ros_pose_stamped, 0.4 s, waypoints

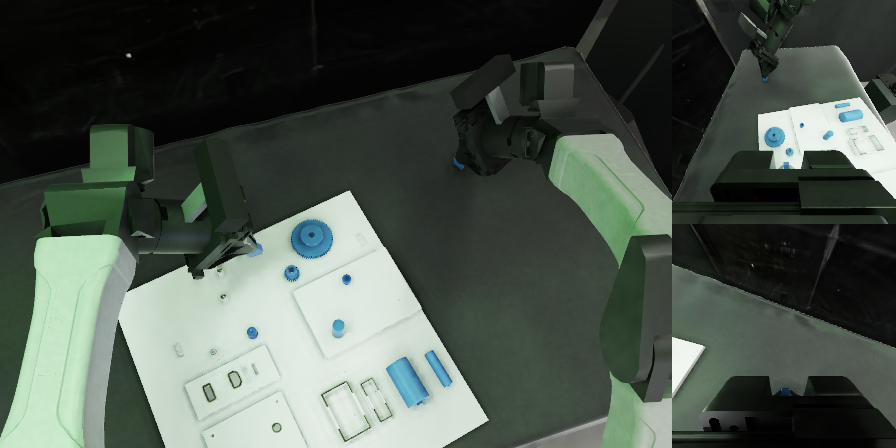R 539 -337 32, 65 28 -71, 41 -91 1, 9. L 455 20 131, 1 -78 -62, -100 1 -3, 6. Camera 166 9 772, 40 -15 -90, -32 -95 1
right_pose: {position: {x: 0.5386, y: -0.3368, z: 0.0323}, orientation: {x: -0.904, y: -0.194, z: -0.374, w: 0.075}}
right_gripper: {position: 0.0095}
left_pose: {position: {x: 0.4550, y: 0.0205, z: 0.1312}, orientation: {x: 0.627, y: -0.646, z: 0.316, w: 0.299}}
left_gripper: {position: 0.0062}

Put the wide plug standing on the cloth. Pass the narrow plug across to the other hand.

right_pose: {position: {x: 0.5374, y: -0.3342, z: 0.0275}, orientation: {x: -0.904, y: -0.197, z: -0.371, w: 0.083}}
right_gripper: {position: 0.0054}
left_pose: {position: {x: 0.4422, y: 0.0168, z: 0.1270}, orientation: {x: 0.614, y: -0.658, z: 0.298, w: 0.318}}
left_gripper: {position: 0.0024}
